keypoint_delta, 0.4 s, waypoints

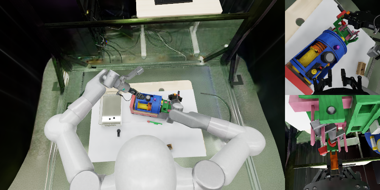R 195 1039 493, 13 70 70, -98 -2 20, 15. L -22 969 459, 63 78 -1, 55 -45 -70, 21. Camera 1229, -2 90 43, 100 2 0

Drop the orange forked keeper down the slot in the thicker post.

R500506500485501502514502496 L501500500497502503502498497
